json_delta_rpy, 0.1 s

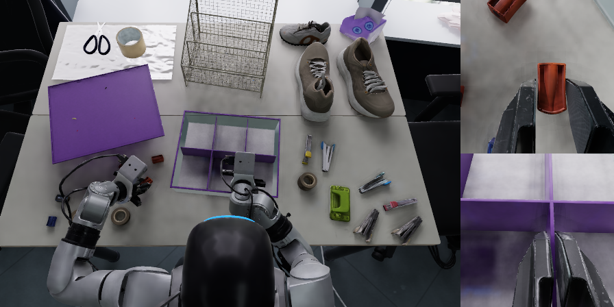R 334 -40 44, 82 -7 -56, -9 -100 0, 2. L 275 234 32, 47 -37 -80, -60 -80 1, 18. Camera -2 7 851, 41 -1 -91, 1 -100 1

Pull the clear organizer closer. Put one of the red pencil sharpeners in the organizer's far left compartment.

{"right": {"position": {"x": -2.8, "y": 0.2, "z": -0.2}, "grip": 0.00}, "left": {"position": {"x": 0.6, "y": -0.1, "z": 8.1}, "rotation": {"roll": -0.4, "pitch": -0.2, "yaw": 0.0}, "grip": 0.00}}
